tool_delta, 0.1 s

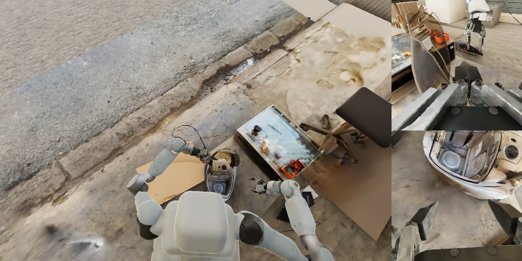R 404 1282 180, -51 84 19, -22 -34 92, 77. L 145 1144 330, 92 28 -26, -27 0 -96, 0. Camera 1568, 0 90 44, 100 0 0

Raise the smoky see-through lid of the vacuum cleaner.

R501501502501499497499 L499504499499498502500
